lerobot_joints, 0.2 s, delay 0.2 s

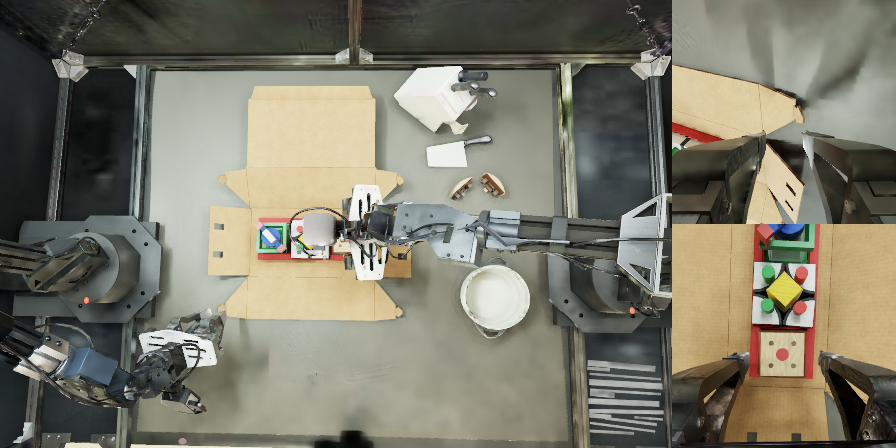R joints -9 16 14 3 38 -13, 62 9 77, 0 39 -92, 100 5 2, 64. L joints -50 -6 54 37 55 13, -84 250 54, 37 -31 -87, -2 94 -35, 27. Camera 4 4 860, 10 3 -99, 2 -100 -3
{"right_j1.pos": -9.2, "right_j2.pos": 15.9, "right_j3.pos": 13.6, "right_j4.pos": 2.7, "right_j5.pos": 38.0, "right_j6.pos": -13.1, "right_grip.pos": 98, "left_j1.pos": -50.4, "left_j2.pos": -6.1, "left_j3.pos": 54.0, "left_j4.pos": 36.8, "left_j5.pos": 55.2, "left_j6.pos": 12.5, "left_grip.pos": 42}

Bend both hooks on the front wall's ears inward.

{"right_j1.pos": -2.8, "right_j2.pos": 12.1, "right_j3.pos": 18.8, "right_j4.pos": -8.4, "right_j5.pos": 37.3, "right_j6.pos": -15.4, "right_grip.pos": 94, "left_j1.pos": -50.4, "left_j2.pos": -6.1, "left_j3.pos": 54.0, "left_j4.pos": 36.8, "left_j5.pos": 55.2, "left_j6.pos": 12.5, "left_grip.pos": 43}
